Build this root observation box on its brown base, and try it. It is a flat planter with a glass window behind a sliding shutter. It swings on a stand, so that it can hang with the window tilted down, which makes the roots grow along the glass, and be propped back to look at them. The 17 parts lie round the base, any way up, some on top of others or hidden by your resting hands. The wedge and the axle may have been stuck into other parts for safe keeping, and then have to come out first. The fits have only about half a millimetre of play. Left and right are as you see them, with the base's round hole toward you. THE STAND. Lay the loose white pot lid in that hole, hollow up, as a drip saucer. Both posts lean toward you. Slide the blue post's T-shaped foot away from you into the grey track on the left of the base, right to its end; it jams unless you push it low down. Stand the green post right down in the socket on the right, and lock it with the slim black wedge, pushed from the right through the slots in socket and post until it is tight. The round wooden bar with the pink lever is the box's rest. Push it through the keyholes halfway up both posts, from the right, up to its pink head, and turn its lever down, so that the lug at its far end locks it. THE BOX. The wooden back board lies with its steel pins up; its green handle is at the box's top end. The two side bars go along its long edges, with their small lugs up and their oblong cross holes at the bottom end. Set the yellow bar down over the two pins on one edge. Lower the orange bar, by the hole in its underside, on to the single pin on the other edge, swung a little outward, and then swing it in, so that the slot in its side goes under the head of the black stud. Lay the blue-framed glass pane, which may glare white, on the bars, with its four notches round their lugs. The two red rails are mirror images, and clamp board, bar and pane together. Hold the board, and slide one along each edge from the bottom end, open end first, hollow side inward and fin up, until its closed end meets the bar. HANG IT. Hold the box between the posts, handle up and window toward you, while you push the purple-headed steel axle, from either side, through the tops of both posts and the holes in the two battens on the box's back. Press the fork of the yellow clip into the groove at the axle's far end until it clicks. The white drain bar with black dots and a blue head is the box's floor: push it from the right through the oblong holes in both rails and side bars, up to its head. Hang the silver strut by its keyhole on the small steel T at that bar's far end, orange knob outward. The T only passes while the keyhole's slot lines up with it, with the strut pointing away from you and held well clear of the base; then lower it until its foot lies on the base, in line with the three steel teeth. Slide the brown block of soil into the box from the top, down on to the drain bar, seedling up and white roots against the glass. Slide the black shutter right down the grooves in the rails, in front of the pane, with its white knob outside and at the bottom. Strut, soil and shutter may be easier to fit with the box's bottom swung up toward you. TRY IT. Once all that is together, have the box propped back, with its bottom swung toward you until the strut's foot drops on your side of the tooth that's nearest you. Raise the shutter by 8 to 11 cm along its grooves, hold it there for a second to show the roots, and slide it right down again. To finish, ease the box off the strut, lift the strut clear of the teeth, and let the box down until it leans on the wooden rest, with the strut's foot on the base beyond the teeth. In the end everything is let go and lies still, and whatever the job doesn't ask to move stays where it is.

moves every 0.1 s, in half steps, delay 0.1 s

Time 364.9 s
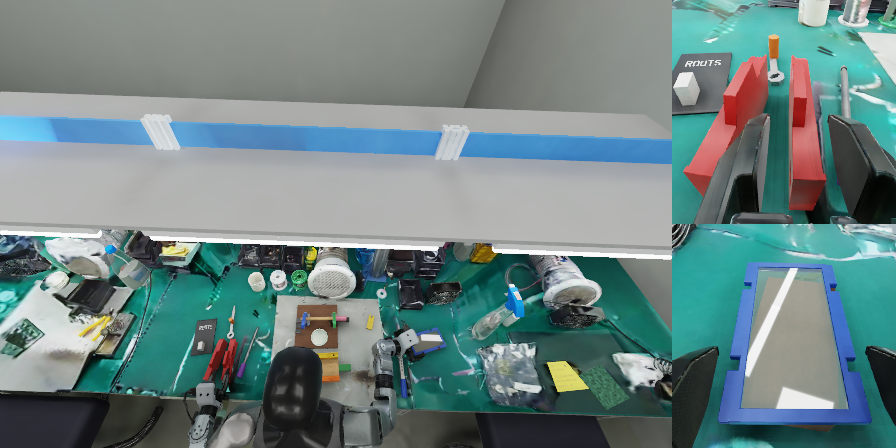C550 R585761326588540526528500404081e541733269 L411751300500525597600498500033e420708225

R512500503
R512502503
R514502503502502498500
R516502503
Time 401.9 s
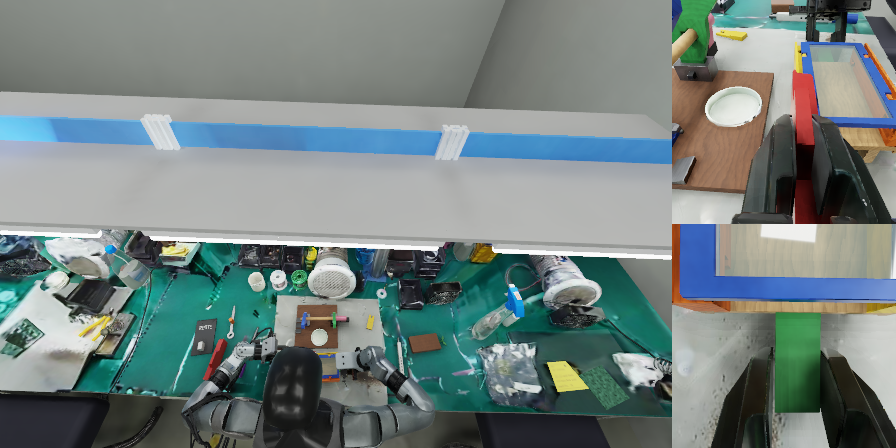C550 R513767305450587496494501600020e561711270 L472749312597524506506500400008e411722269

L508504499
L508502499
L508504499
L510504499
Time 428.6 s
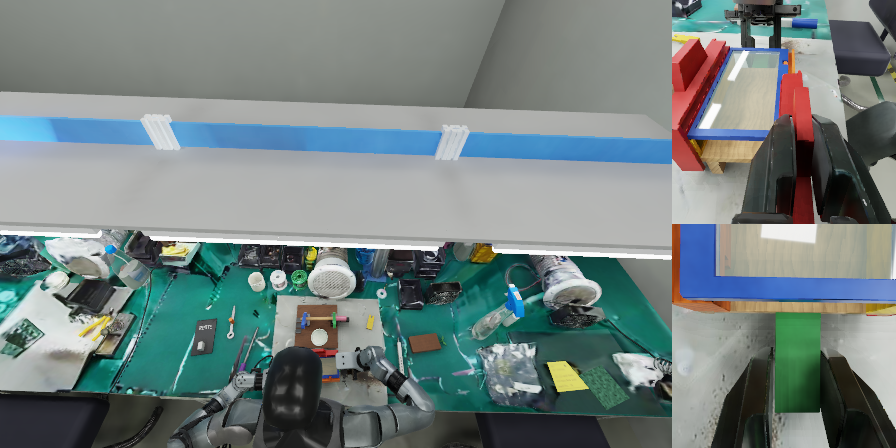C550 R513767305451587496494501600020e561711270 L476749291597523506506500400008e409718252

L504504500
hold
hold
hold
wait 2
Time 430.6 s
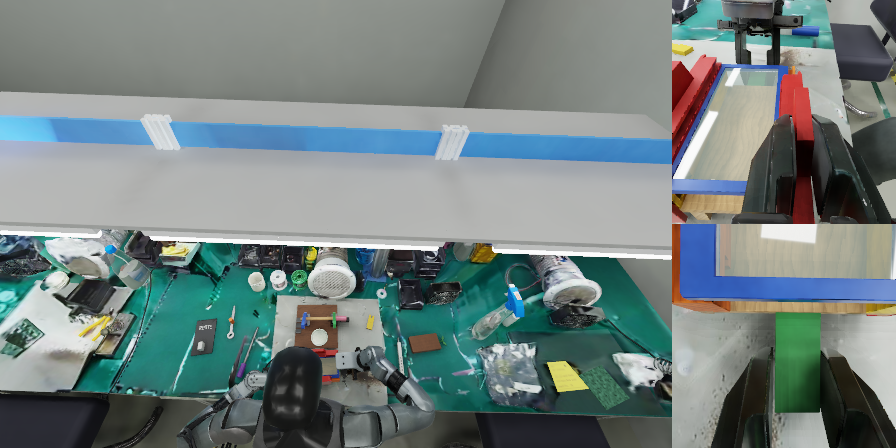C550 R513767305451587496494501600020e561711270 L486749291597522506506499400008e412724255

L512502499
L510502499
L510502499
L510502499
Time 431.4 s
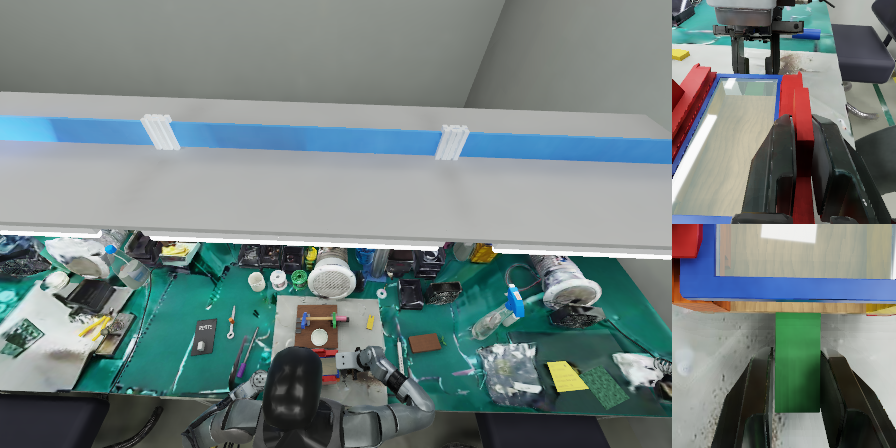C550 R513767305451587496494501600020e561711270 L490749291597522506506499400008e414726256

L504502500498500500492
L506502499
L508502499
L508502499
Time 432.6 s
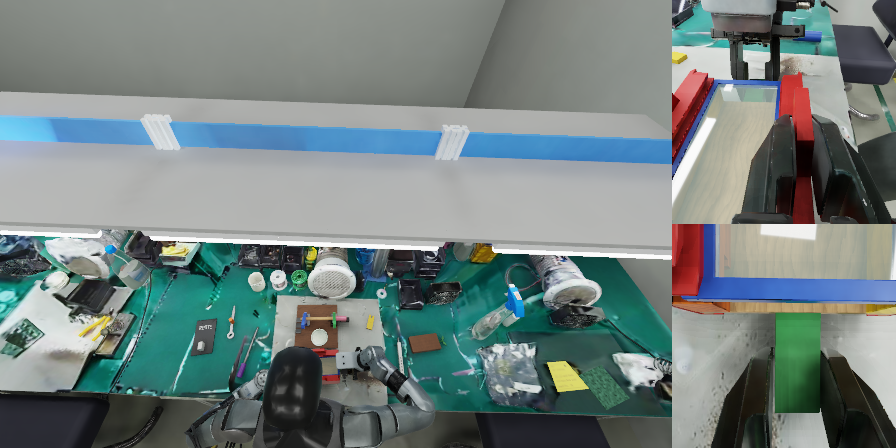C550 R514767305451587497494501600020e561711270 L493749292597522506506499400008e415728257

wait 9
R498500500500500500522
R500500502500500500522
R504502500500500500517
R510502501
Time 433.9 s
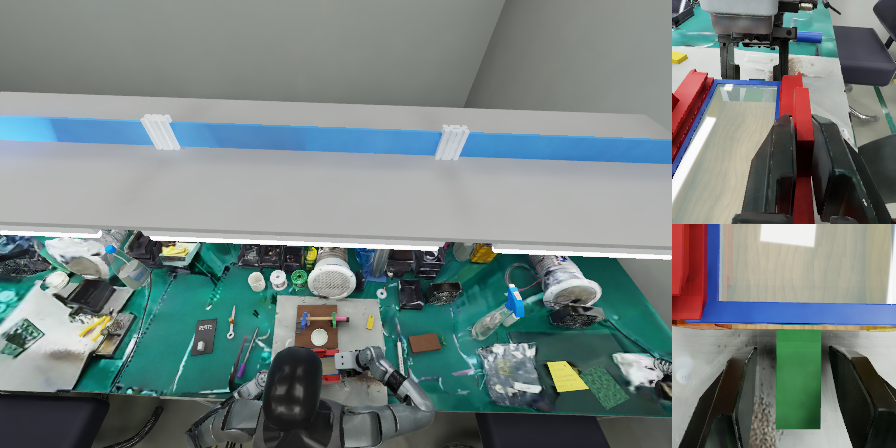C550 R512767305449586497493500600039e561712271 L493749292597522506507499400008e415728257

R512502501
R512502501
R512502503
R512502501
R514502501
R512502501
R512502501
R514502503
R512502503
R512502503
R512502501
R522480502497502494510
R532458503497502494510
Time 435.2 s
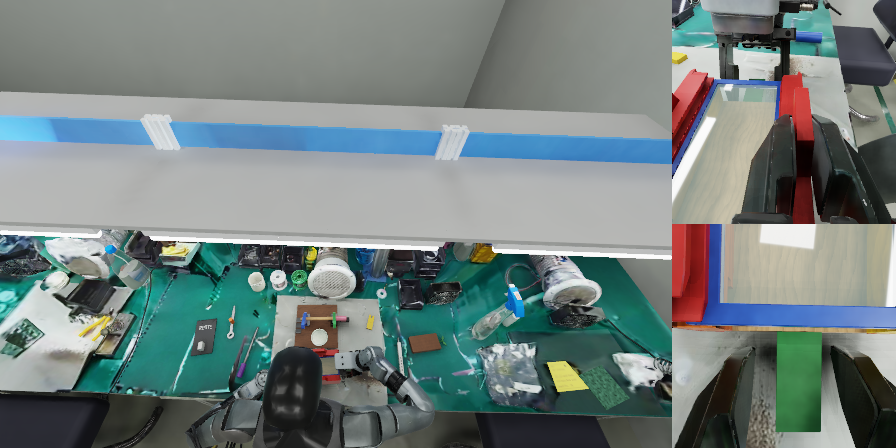C550 R512767305449586497493499600042e561711270 L493749292597522506507499400008e415728257

R536442503498502496505
R532438503
R524444500489520511500
R516450499478536524500
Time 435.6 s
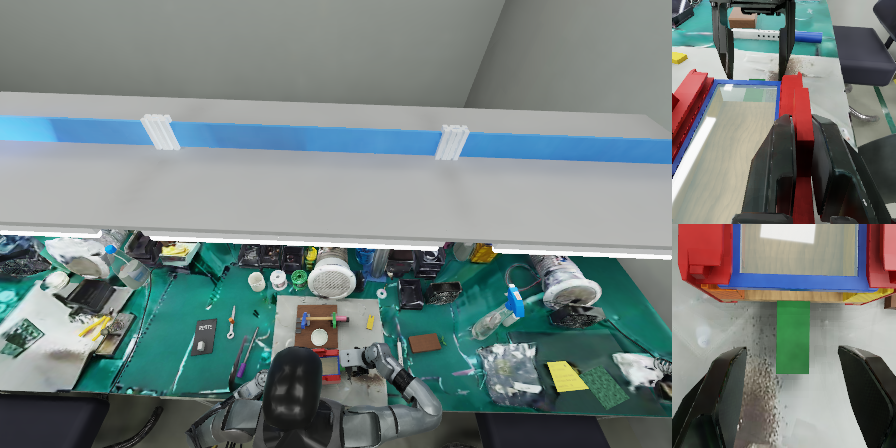C550 R517758305450586497494500600049e564705269 L493749292597522506507499400008e415728257

R510458499471548533500
R508462503471552533500
R503466506471554533500
R499470506473554532500
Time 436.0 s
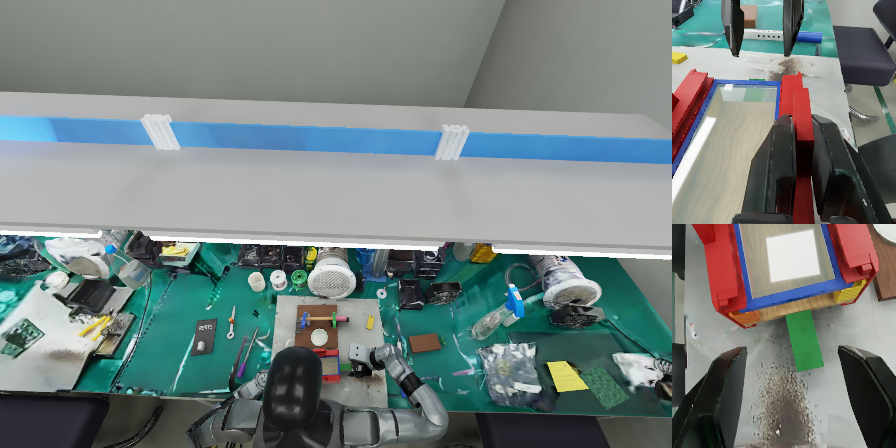C550 R518752304433574498518518597049e565703264 L493749292597522506507499400008e415728257

R497474506473552532500
R493478507473552534500
R491480507475552536500
R490484505475552536500
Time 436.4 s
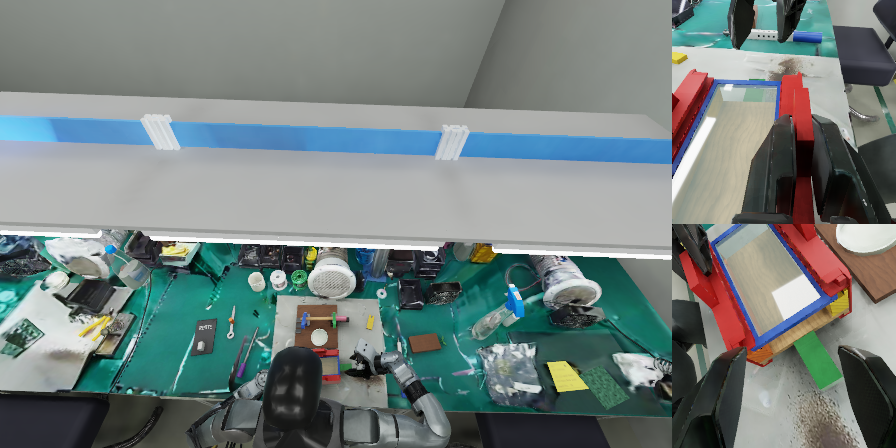C550 R516749304420559510540539583049e566703258 L493749292597522506507499400008e415728257

R492486505477550536500
R492486505479548538500
R496488504479548540500
R498488504479546540500
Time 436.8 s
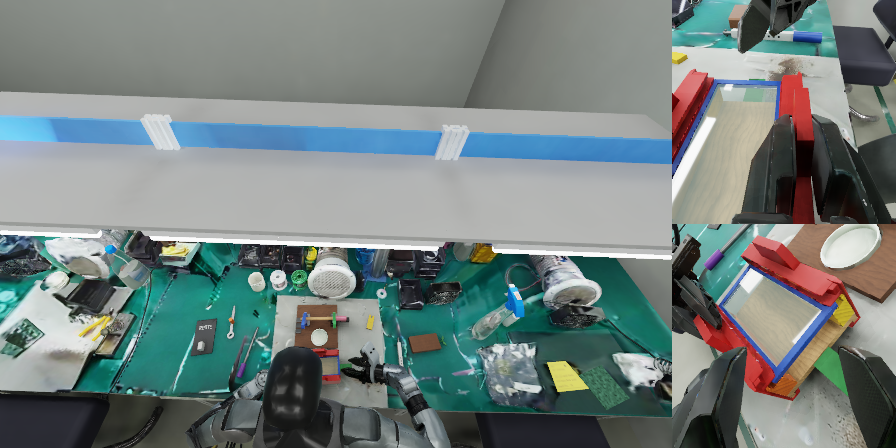C550 R514748303414543529551560561049e564707251 L493749292597522506507499400008e415728257

R502490502480546542500
R504492500480546542500
R506494497480544544500
R508494497480542544500
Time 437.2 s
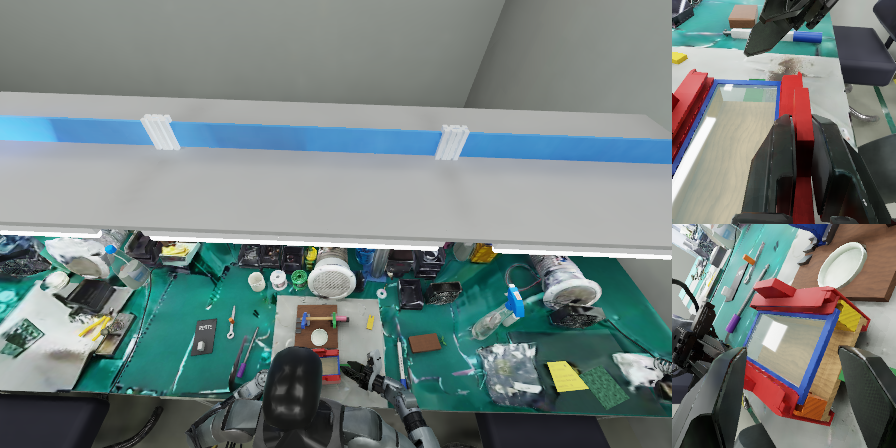C550 R513747303417525550547579539049e560711242 L493749292597522506507499400008e415728257

R509498493478542546500
R507502487478540546500
R504504482476538548500 L500484500
R500506480476536550500 L500470500
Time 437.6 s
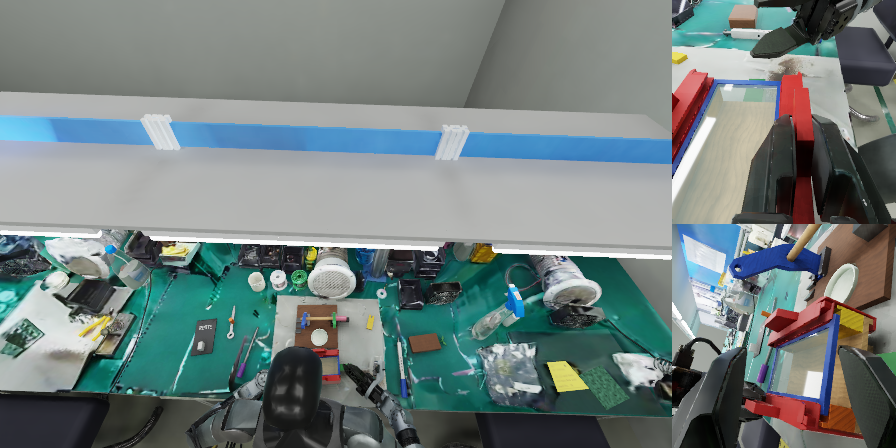C550 R514746303428509569531593519049e554715234 L493749292597522506506499400008e415728257

R494508476476536552500 L502456500
R490512473476534552500 L504444502501500494492
R492510479483520536500 L508434501503500490492
R495506484489506517500 L510426503505500488492
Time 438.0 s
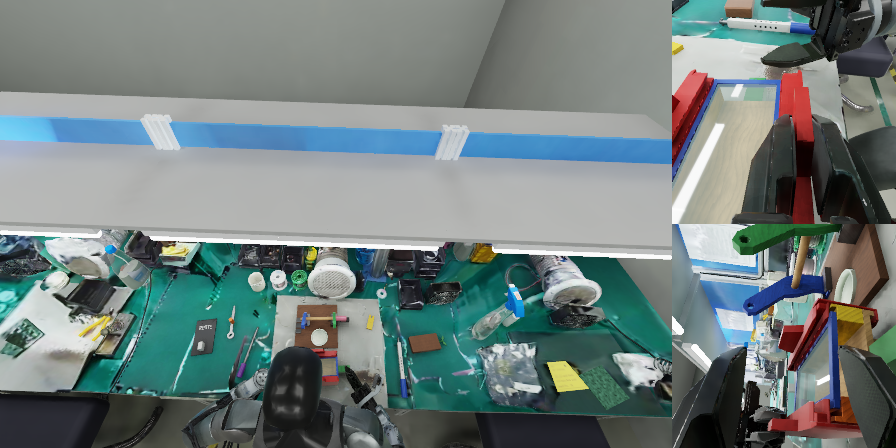C550 R513747300445500583505600504049e547718227 L492747291596529505506496400008e413726258

R495502488495500506500e487500489 L501428508507504485492
R495502488494498505500e485502489 L489438509507506485492
R495502488496496502500 L485450513507508487492
R493504487496494500500 L491452513507508485492e487478517
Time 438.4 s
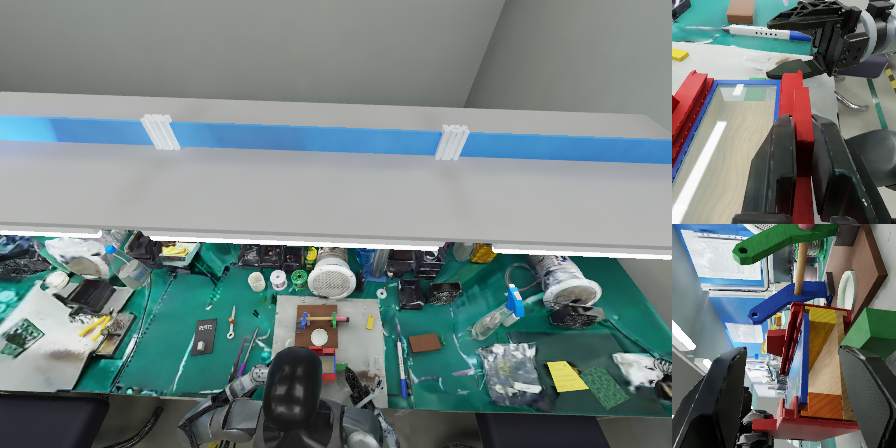C550 R514747300448499585500600502049e544719226 L489741292596529503505495400008e411722260

R493504489 L493454515509508485492e490482521
R493502489 L495454514507508485492
R493502489 L497452514507510485492
R493502489 L495454514509512485492
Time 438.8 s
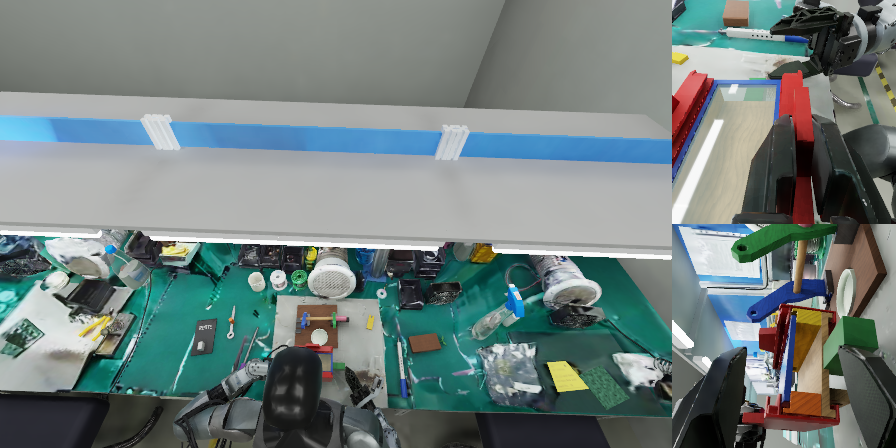C550 R513747300447499585500600501049e544719226 L487739293596529499501494400008e408719262

R495502488 L493456511509512487492
R495504488e487502493 L495456510507514487492
R495502490e487504493 L501460508509510487492
R495502492 L505466508509504487492
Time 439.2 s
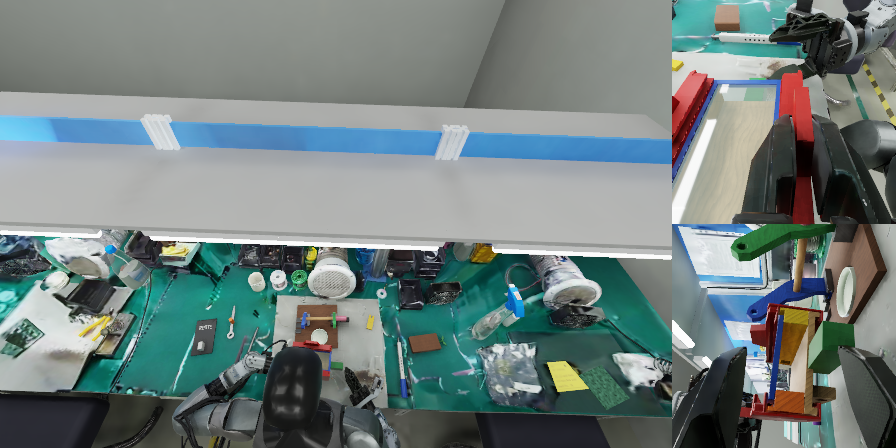C550 R513747300447499585500600501049e543719225 L484737295595529492494494400008e408717265

R497504492 L506472503507502487492
R497504492 L506470503507502487492
R497502492 L508470503509502487492
R497502492 L508470505509500487492
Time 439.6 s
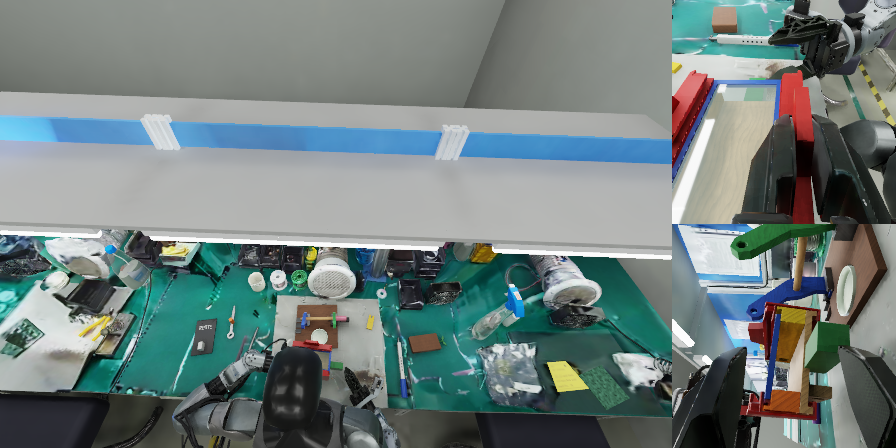C550 R513747300447499585500600501049e542719225 L484736295595528490492493401008e408717266

R497502492 L508470505509500487492
R497502492 L508470505509500487492
R495502492 L508472505509500487492
R495502494 L508472505509500487492
R498502496 L508472505509500487492
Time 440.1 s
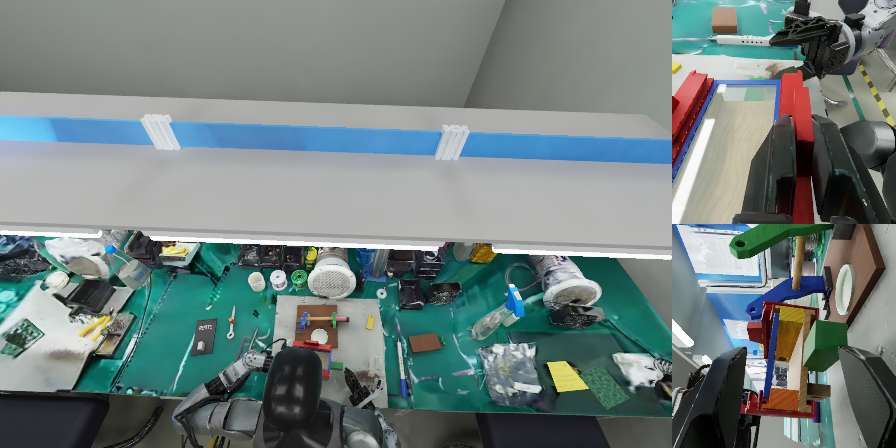C550 R513747299446500584500600500049e542719225 L484736295596528490492493401008e408717266

R498500496 L508472505509500489492
R498500496 L508472505509500489492
R498502496 L506476501507502489492
R498502496 L506478501507502491492
R498502496 L506478503507500491492
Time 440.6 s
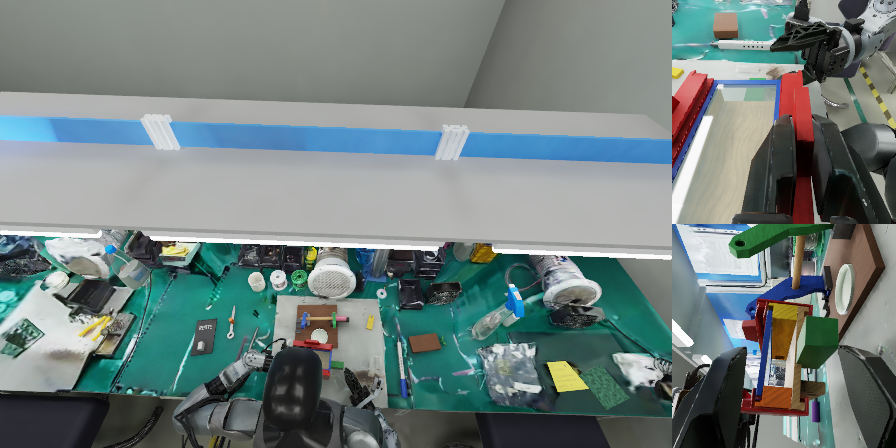C550 R513748299446500584500600500049e542719225 L484735295596526490491495401008e408717266

R498500496 L504482504505500494492
R496500496 L504482504505500494492
R498500496 L504482502505502494492
R498500496 L506482501505502494492
R498500496 L506482501505500494492
R498500496 L506482503505500494492
R498500496 L506482501505502492492
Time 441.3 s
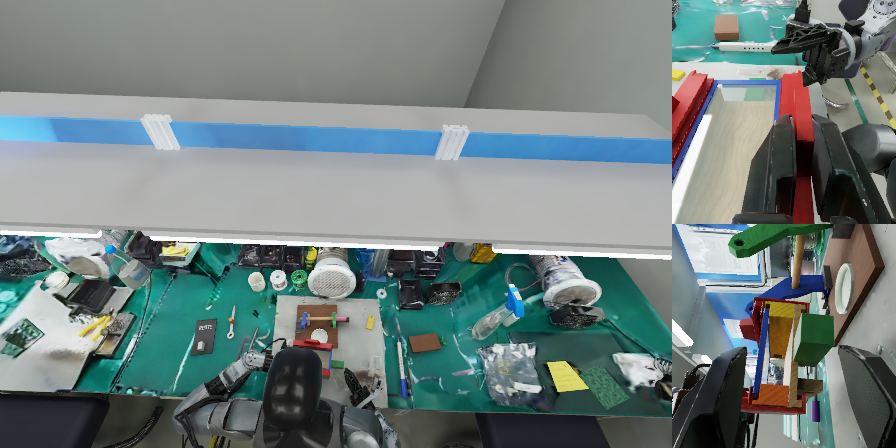C550 R513748299446500584500600500049e542719225 L484734295596526490491495400008e408717266

R498500496 L504482502505502492492
L504482504505500492492
L504482502505500494492
L504482502505500494492
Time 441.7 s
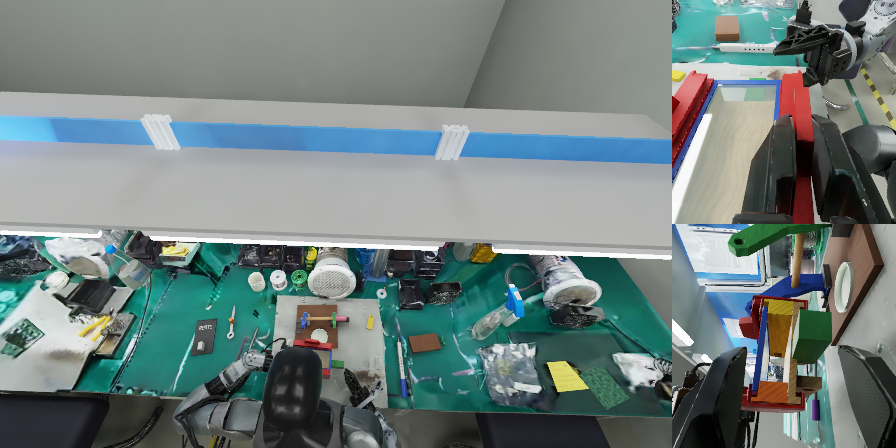C550 R513748299446500584500600500049e542719225 L484734295596526491492495400008e408717266

L504482502505502494492
L506482501505502494492
L506482501505500494492
L506484501505500494492
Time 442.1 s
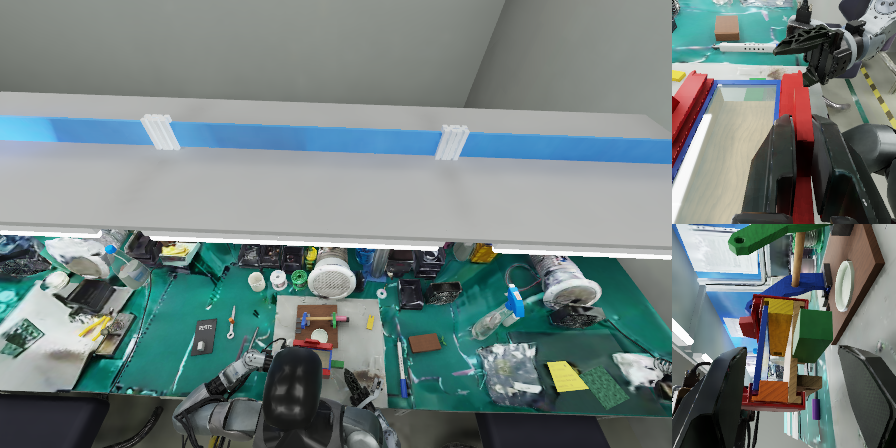C550 R513748299446500584500600500049e542719225 L484734295596526491491495400008e408717266

L506482501505502492492
L504484502503502492492
L504484502505500494492
L506482501505500494492
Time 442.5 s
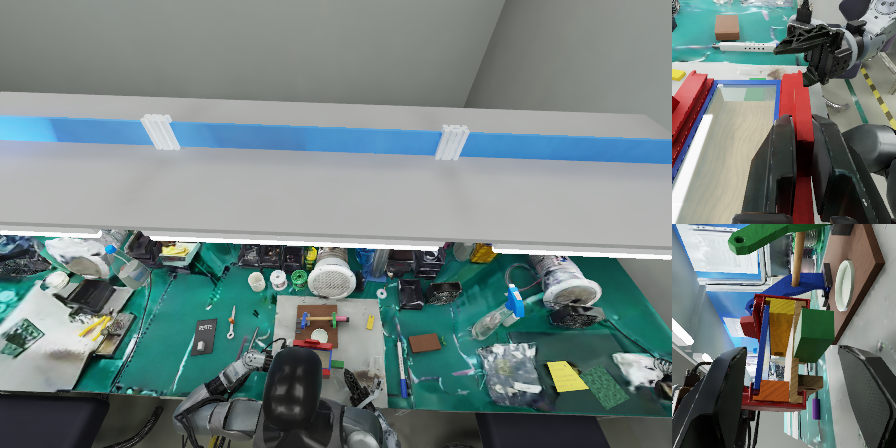C550 R513748299446500584500600500049e542719225 L484734295596526491492495400008e408717266

L506480501505500494492
L506482501505502492492
L504482502505502492492
L504482504505500494492
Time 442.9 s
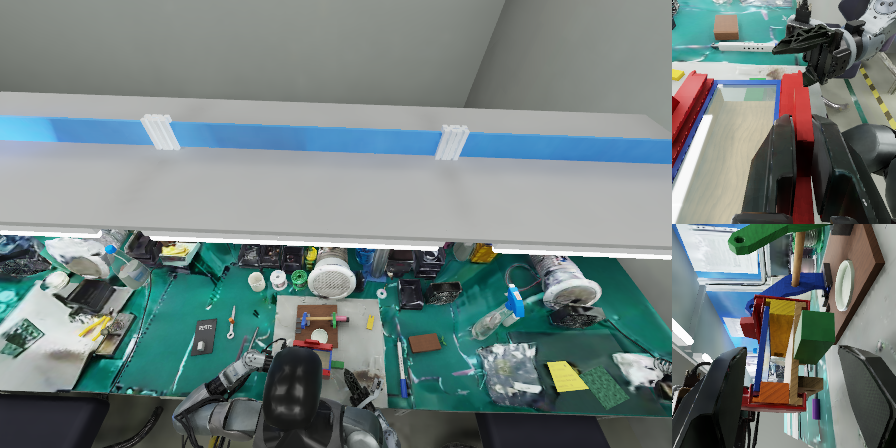C550 R513748299446500584500600500049e542719225 L484734295596526491492495400008e408717266

L504482504505502494492
L506482501505502494492
L506482501505500492492
L506482501505500494492
